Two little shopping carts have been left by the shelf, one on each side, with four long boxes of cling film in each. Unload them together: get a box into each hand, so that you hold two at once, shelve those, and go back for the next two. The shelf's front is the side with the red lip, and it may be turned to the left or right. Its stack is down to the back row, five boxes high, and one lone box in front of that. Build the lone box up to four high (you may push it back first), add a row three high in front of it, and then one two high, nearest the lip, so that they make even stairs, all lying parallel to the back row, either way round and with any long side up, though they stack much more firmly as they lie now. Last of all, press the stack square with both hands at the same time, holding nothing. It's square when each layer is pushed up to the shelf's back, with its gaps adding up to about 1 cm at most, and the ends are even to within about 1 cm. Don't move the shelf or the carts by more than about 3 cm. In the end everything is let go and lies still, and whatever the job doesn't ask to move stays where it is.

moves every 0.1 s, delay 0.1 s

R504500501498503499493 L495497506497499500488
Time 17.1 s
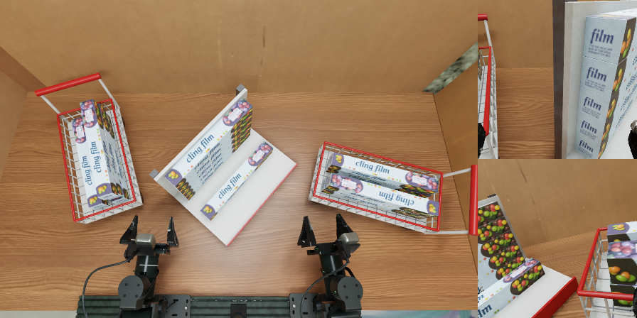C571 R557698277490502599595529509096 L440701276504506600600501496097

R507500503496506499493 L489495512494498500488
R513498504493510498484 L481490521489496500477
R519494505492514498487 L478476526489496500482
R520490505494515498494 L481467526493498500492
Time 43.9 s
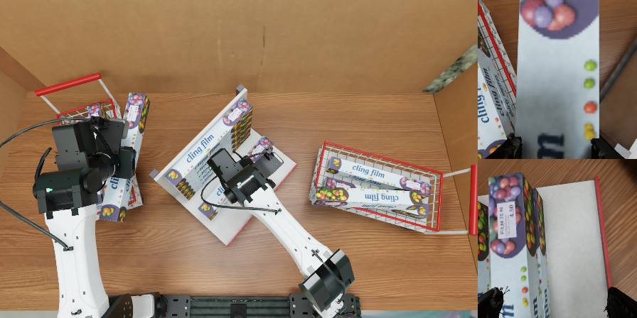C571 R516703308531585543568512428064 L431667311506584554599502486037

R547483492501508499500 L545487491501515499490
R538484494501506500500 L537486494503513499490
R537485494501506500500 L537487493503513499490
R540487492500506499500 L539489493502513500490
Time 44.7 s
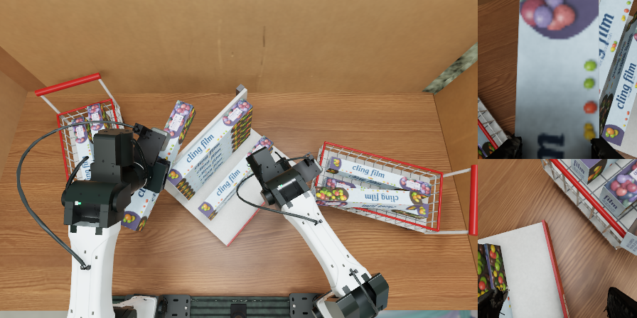C571 R540697303538584538556512418064 L454663305520584551592501462037

R547491489498507498500 L545501495501513500490
R537491492499505499500 L535502496501510500490
R537493491499505498500 L533510498499509500490
R540495490498506498500 L535517499498509501490
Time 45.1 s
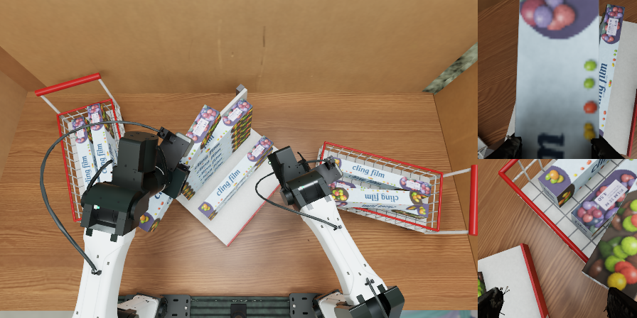C571 R551696301542584535549511414064 L465662303527582550587502451037

R547496489497508498500 L542522499497510501490
R537494491498506498500 L533520499496507501490
R536495491498506499500 L530524502495506501490
R538496490497508499500 L531530506495505502490
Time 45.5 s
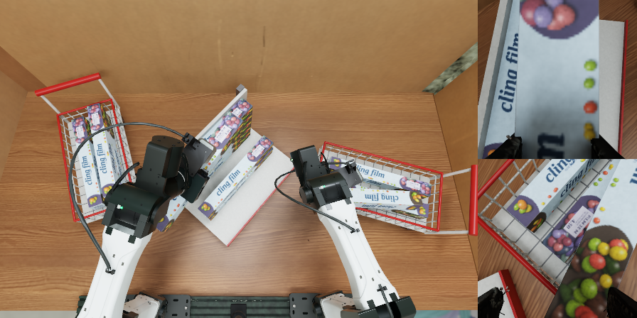C571 R564696298546584528540509409064 L477665301532582548581502442037

R545496489496510499500 L537538507494507503490
R535496490497507499500 L531537507493505503490
R531495491497508499500 L526542511493503503490
R532494491496510500500 L525544514494502503490
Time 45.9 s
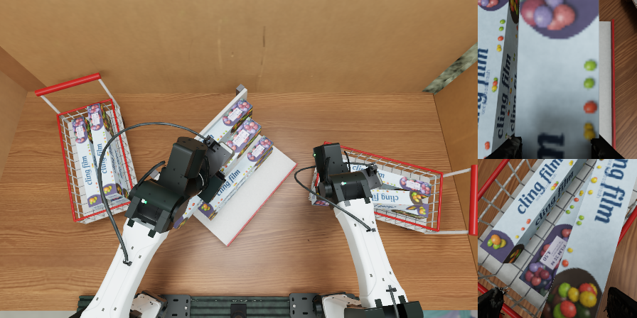C571 R576696296550584521529506405064 L487672303535582545577502436037

R537492492495513500500 L527550515493502504490
R528491498498510500500 L521545511492502504490
R523495501498510500500 L518546512492501504490
R522496499497511501500 L516546513494500503490
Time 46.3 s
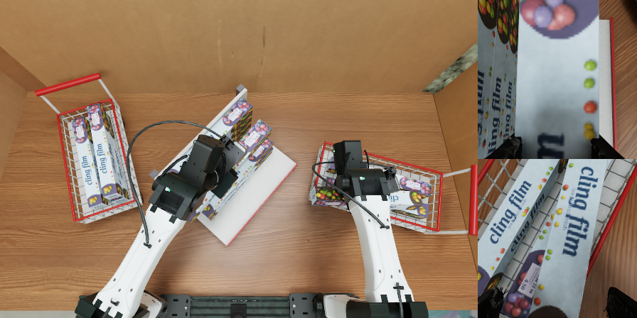C571 R585695293552585511519501402064 L492680306535584542575502434037

R524496500497513501500 L517548514494500504490
R522496501499512501500 L515548510493500504490
R514497502500508501500 L511538507493500504490
R511500501500507501500 L508534504494500503490
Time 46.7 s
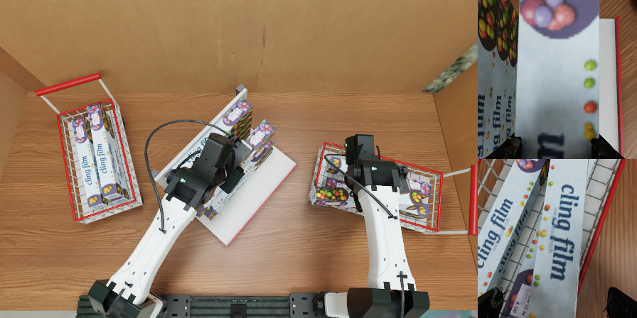C571 R592695292552585501507497400064 L496690310534585541575501434037

R509503501500506501500 L507531504495500503490
R509504501500505501500 L507533503495500503490
R508504501500505501500 L507533503495500503490
R508504500499504501500 L507532502495500503490
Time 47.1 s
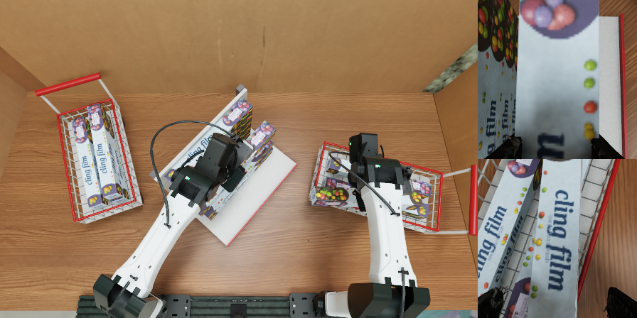C571 R594696292552585499503497400064 L497694312534585541575501434037

R507506500499504501500 L506530502495500503490
R507506500499504501500 L506530501495500503490
R507506500499504501500 L506530501495500503490
R507506500499504501500 L506529501495500503490
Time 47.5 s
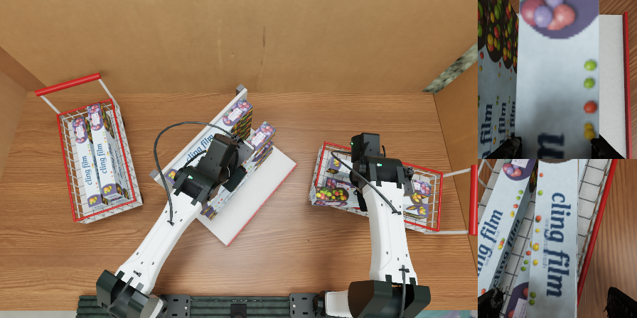C571 R595697291552585497500496400064 L497697313534585541576501435037

R506505500499503501500 L506526500495500503490
R504504501 L506523499495501503490
R504504501 L505521499495501503490
R504504501 L505521499495501502490
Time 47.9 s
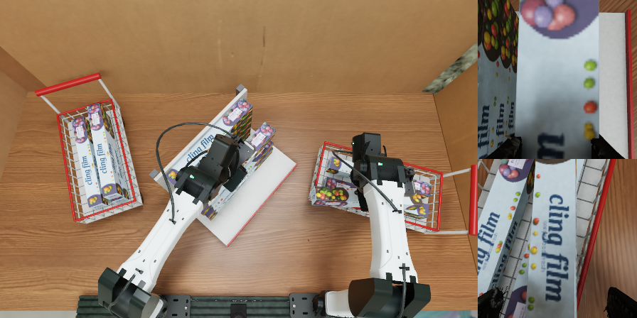C571 R595697291552586496499496400064 L498698313533585541576501435037

R504503501 L505521499495501502490
R502503501 L504517499496500502490
L503510499
L501504500
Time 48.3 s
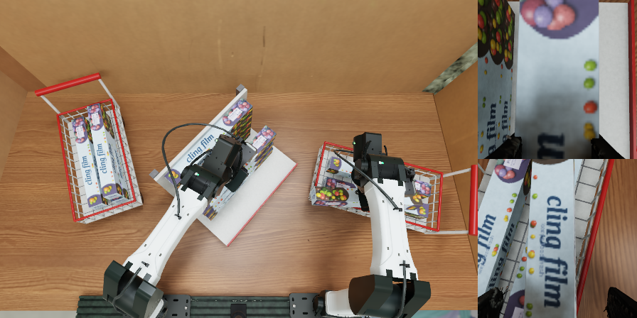C571 R596698291552586494498495400064 L499703312532587537575500434037

hold
hold
hold
L500509500
L500518500
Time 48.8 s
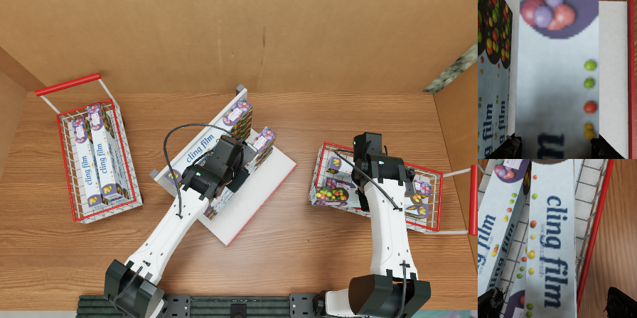C571 R596698291551586494498495400064 L499704313532587537575500434037

L499526498
L499529498
L499520498
L499510498
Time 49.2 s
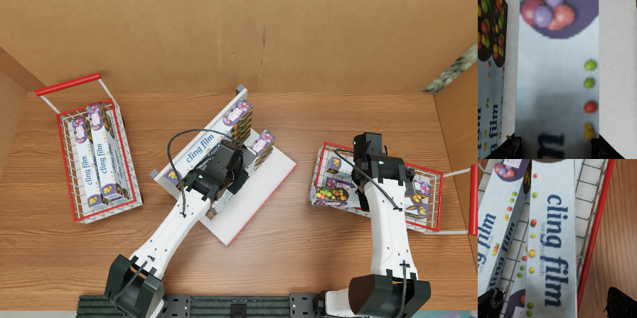C571 R596698291551586495498495400064 L499712313532587537576500435037

L500502499
L500502499
L500502499
L500502499
L500502499500500501538
L500501499500500501538
L500501499500500500529
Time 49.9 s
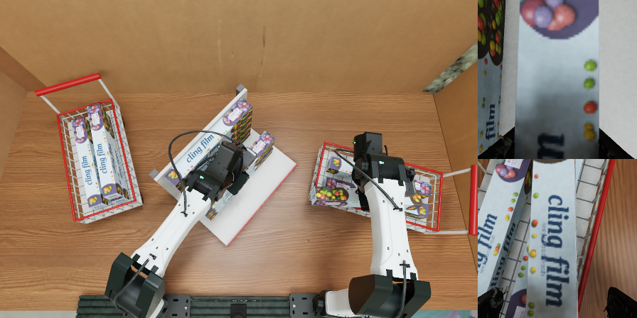C571 R596698291551586495498495400064 L499712313532587537576501435072

hold
hold
hold
L501496501
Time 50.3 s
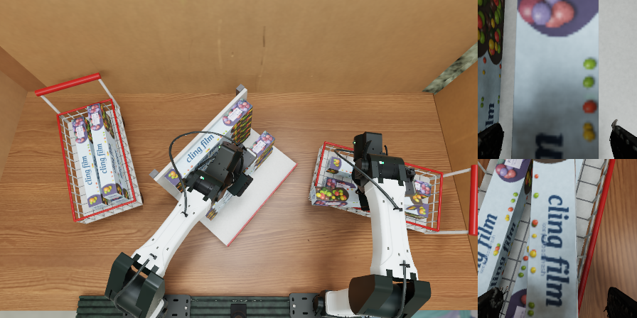C571 R596698291551586495498495400064 L499713312531587537576501435073

L501493502
L501485503
L502477503
L503461507
L504450508503500498500
L504457509504500498500
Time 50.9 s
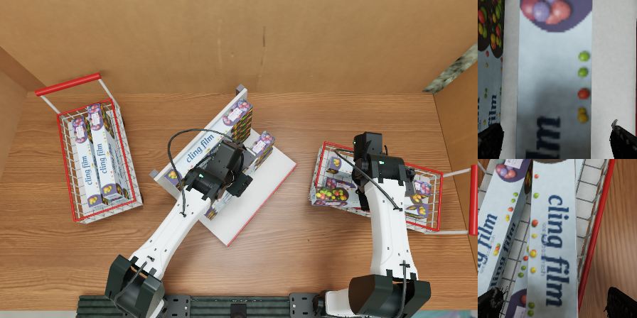C571 R596698291551586495498495400064 L498706311530589534576500435073

L499458505504496498494
L491460497502492499494
L489454495503490499500
L483447496506487498493
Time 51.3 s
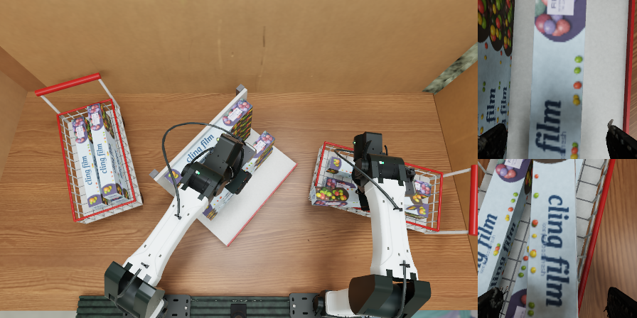C571 R596698291551586495498495400064 L496699310526591533579499439068

L478441495507485497493
L473438494508483497500
L480449498508487497500
L473456503508487497500
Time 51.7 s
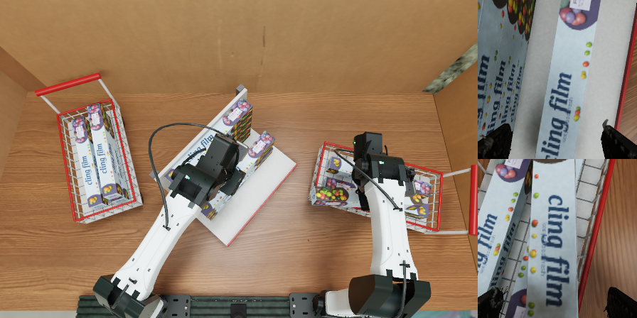C571 R596698291551586495498495400064 L491687306522590538586501449062

L463462505506486498500
L455460505505484498500
L466461505506488498500
L466462506507489498500
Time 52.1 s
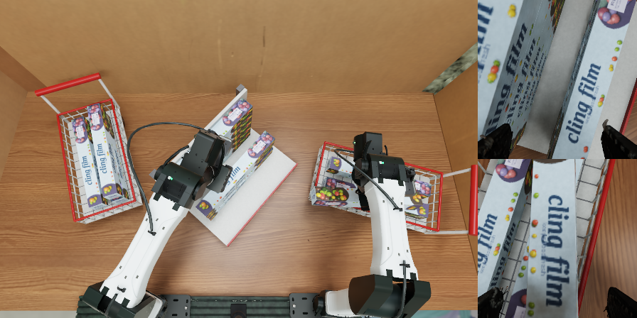C571 R596698291551586495498495400064 L481682308516591540592501461062

L462466506506489498500
L453467508506488498500
L464469506506491498500
L466472505506492498500
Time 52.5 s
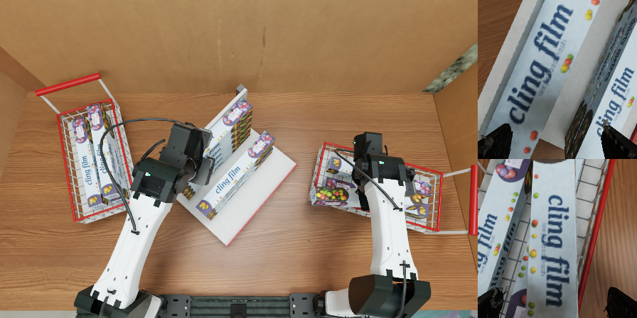C571 R596698291551586495498495400064 L469679311511590541596501472062

L463474505506492499500
L455475507505490499500
L466476504505493499500
L468480506505494499500
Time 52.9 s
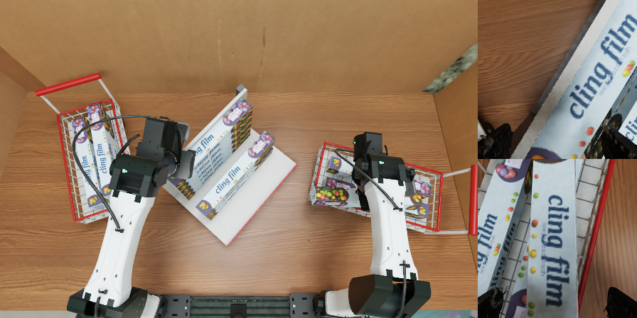C571 R596698291551586495498495400064 L457676313506590543599501484062

L464486507504494500500
L456488509503492500500
L468488507503495500500
L470493509502496500500
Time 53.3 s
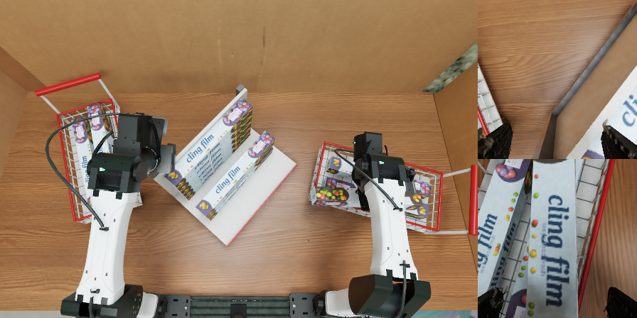C571 R596698291551586495498495400064 L445674315501589545600502494062

L467498510501496499500
L458500512501493499500
L468497510501496500500
L470497511502496500500
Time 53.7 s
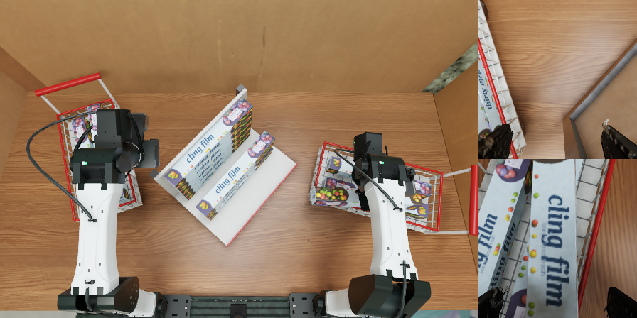C571 R596698291551586495498495400064 L436677318499590543600501501062

L468498512503496500500
L459501513502494500500
L468499511503496500500
L470500512503496500500
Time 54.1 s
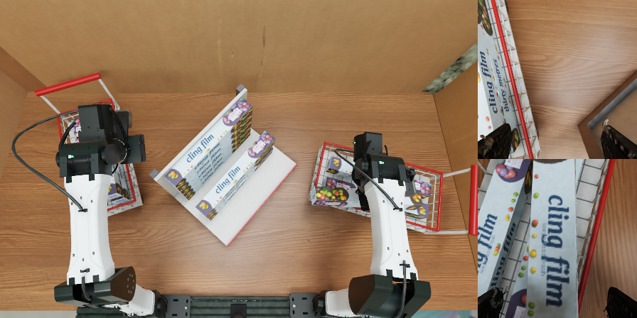C571 R596698291551586495498495400064 L424681321495591541599501510062

L468502512503496500500
L460506514502494500500
L468503511502496500500
L469503512502497500500
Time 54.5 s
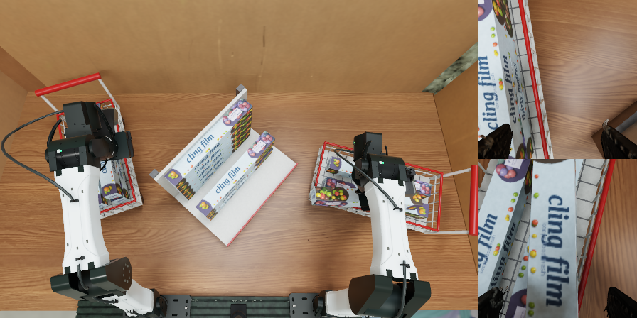C571 R596698291551586495498495400064 L414686324492592539598501518062

L468503513503496500500
L461507515503495500500
L469505510502496500500
L470507511502497501500
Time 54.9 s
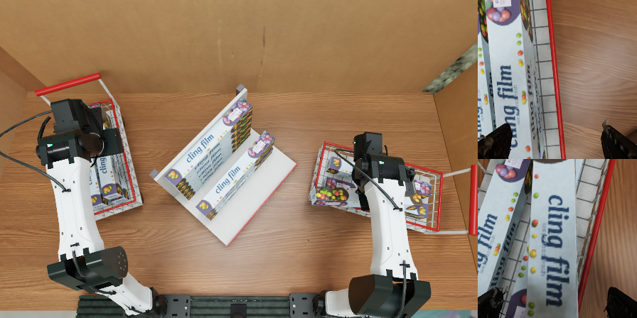C571 R596698291551586495498495400064 L406690327490592538597501523062

L471506512504497501500
L468508512503496501500
L470509508502496500500
L479504507
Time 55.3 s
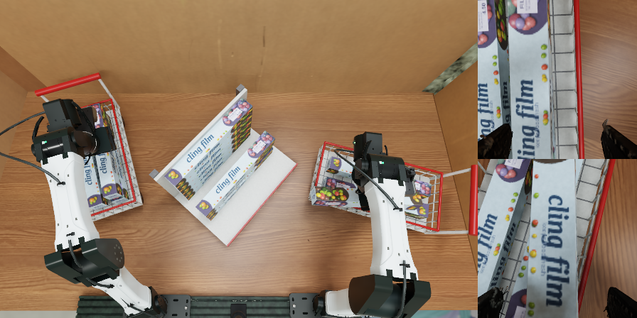C571 R596698291551586495498495400064 L397696330488592537596501529062

L484501507503499501500
L487500506503500501500
L487503505
L487506503501499500500
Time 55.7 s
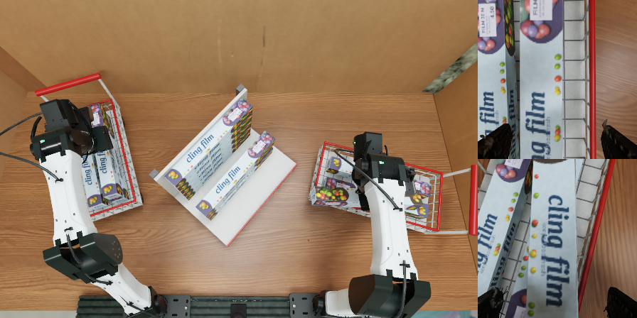C571 R596698291551586495498495400064 L394698332487591539595501530062

L488509501
L489510500
L489512499
L489512499499499499500
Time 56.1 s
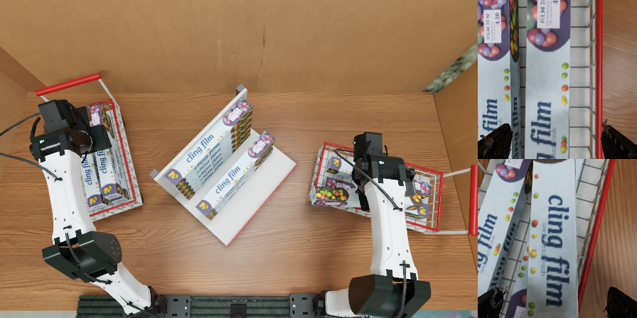C571 R596698291551586495498495400064 L392699333486591540595501531062

L491510499
L493508498
L494506498
L494505498
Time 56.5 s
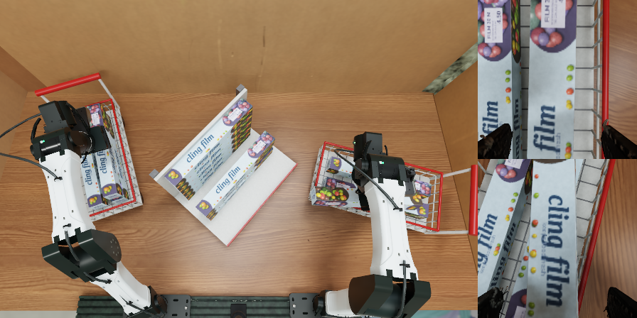C571 R596698291551586495498495400064 L391701333486591539595501532062

L494504498
L494504498
L495504499
L497503500
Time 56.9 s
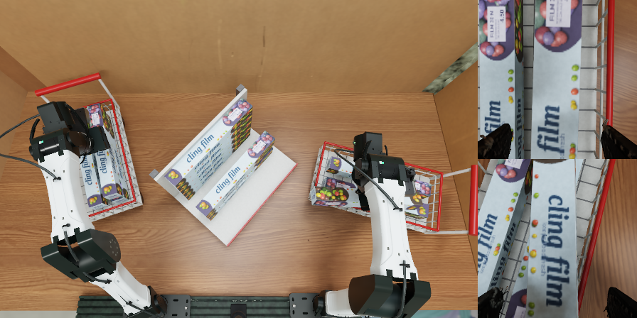C571 R596698291551586495498495400064 L390701333486591539594501533062

hold
hold
L500498500
L500498500
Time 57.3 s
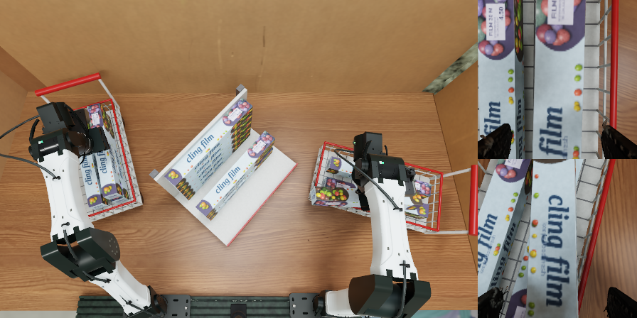C571 R596698291551586495498495400064 L390702333487591538595500532062

L500498500
L500498500
L500498500
L500498500
L500498500
L500498500
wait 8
R501506500497500500500 L500505500
R501513500495500500500 L500512500
R501524500492500500500 L501525498
R501532499491500500500 L502531496
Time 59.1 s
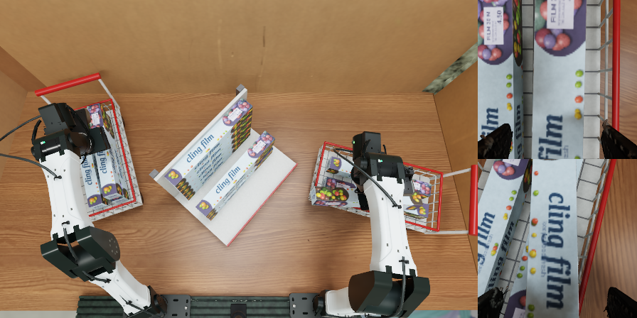C571 R596700292551586493498493400064 L389705334486591540595500532062

R501535497493500500500 L502528495
R501535494494500500500 L502523495
R501522492496500499500 L502510496
R500512492496500499500 L502500495
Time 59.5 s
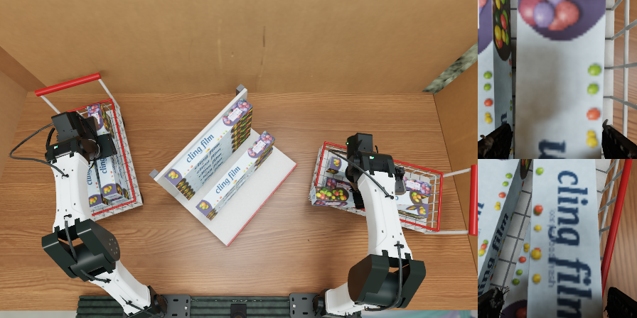C571 R596709293550586489498489401064 L389717333487592538595500532062

R501507493497500499500 L501493497
R501505494 L501492498
R501505494 L501492498
R501505494 L501492498
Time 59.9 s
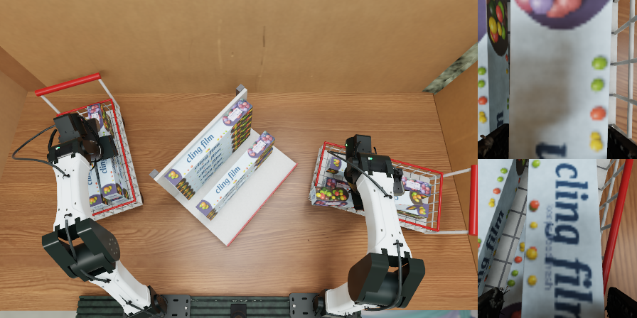C571 R596711292550586489498488401064 L390718333487592537595500532062

R501503496498500499460 L501492498501500501460
R501501498499500500460 L501494499501500501460
R500501499500500500460 L500497500500500500460
R500501499499500500460 L500498500500500500464
